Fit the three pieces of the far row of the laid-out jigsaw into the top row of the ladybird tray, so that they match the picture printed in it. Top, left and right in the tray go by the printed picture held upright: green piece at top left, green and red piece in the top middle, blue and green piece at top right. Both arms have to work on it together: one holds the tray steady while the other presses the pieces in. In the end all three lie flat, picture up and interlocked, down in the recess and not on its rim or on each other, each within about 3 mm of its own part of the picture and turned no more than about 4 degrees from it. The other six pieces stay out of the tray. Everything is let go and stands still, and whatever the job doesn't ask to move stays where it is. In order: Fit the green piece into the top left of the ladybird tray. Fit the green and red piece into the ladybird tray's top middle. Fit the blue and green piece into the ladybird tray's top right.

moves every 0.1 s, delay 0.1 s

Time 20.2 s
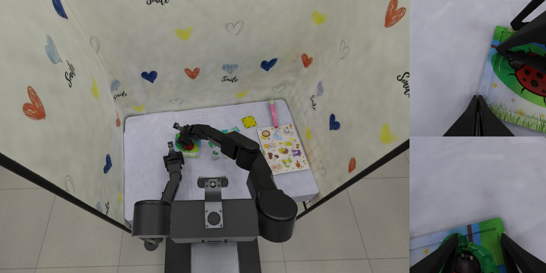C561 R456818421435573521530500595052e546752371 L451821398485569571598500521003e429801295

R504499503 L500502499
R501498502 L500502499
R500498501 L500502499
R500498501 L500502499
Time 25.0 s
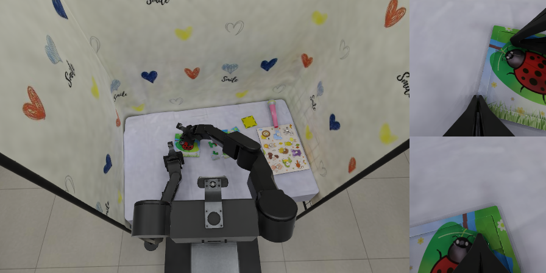C561 R459820422433572518528502596000e547753371 L451821398485569571598500521003e429801295

R499498507 L501502499
R498498506 L501502499
R498497506 L501502499
R498495506 L501502499
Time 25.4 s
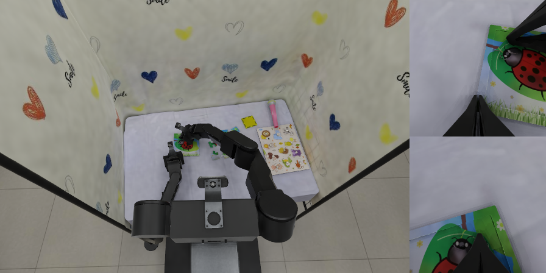C561 R458820423434573518527502596000e544751372 L451821398485569571598500521003e429801295

R498494506 L501502499
R498490507 L501502499
R499488507 L501502499
R499479506 L501502499
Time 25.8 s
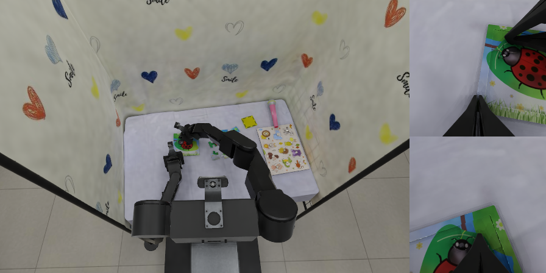C561 R457820423434573518527501596000e542751372 L451821398485569571598500521003e429801295

R499471506 L501502499
R496472505501499504500 L501502499
R502477511502501504500 L501502499
R506484513501502502500 L501502499
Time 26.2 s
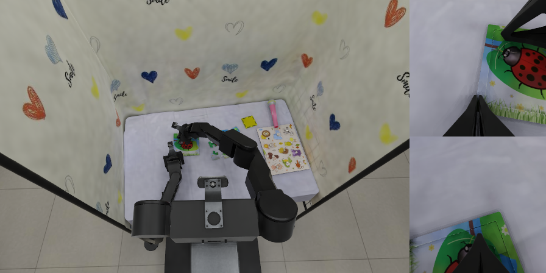C561 R455817421436575516526501597000e543750372 L451821398485569571598500521003e429801295

R505485511 L501502499
R504485511501502502500 L501502499
R503485511501502502500 L501502499
R504489508 L501502499
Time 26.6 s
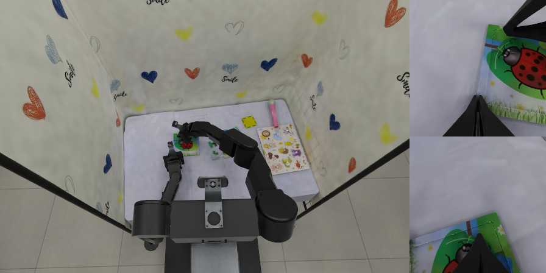C561 R455815423435574517526501596000e544749372 L451821398485569571598500521003e429801295

R502494504 L501502499
R500497501 L501502499
L500502499
L501502499
L501502499
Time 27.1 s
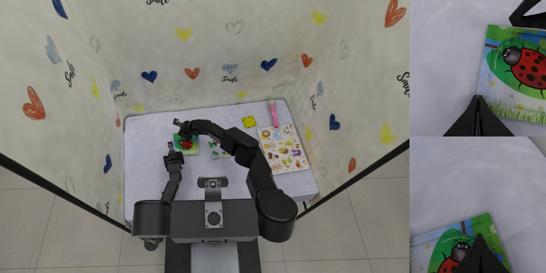C561 R456813424435573518527501596000e545748373 L451821398485569571598500521003e429801295

L501502499
L501502499
L501502499
R504500500e505502499 L501502499
R516501502499500502500e515506498 L501502499
R533502506499499503500e528512496 L501502499
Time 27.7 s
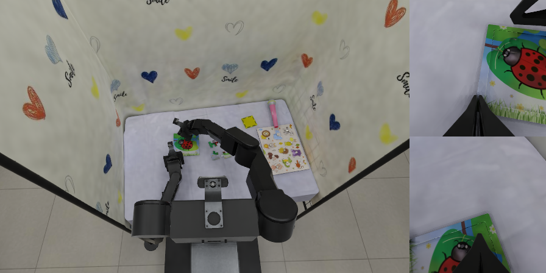C561 R457812424433573517527502596000e547749373 L451821398485569571598500521003e429801295

R554507510499500501500e540517492 L501502499
R567511508497501502500e549523487 L501502499
R577514505497501501500e553524482 L501502499
R583511505498502501500e554523478 L501502499
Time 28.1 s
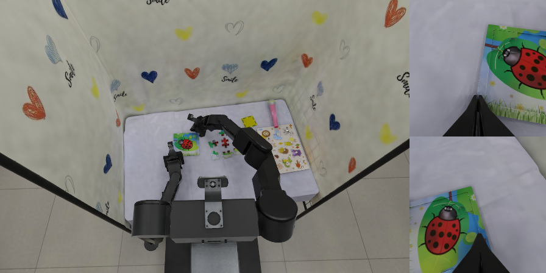C561 R478810429431570515524503597000e562753371 L451821398485569571598500521003e429801295

R587509503500502499500e553520475 L501502499
R584508500500503498500e549517474 L501502499
R574508496501503497500e541514475 L501502499
R557508494500502497500e530511479 L501502499
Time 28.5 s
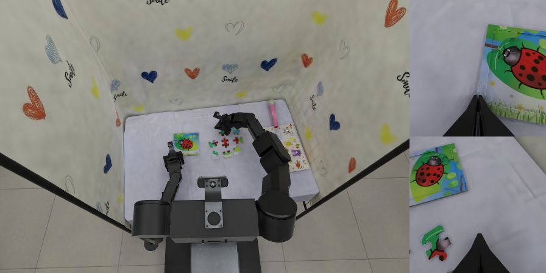C561 R512810432432571517525501597000e582758363 L451821398485569571598500521003e429801295

R534509492e517509486 L501502499
R512510494e506507492 L501502499
R502512493 L501502499
R500514493 L501502499
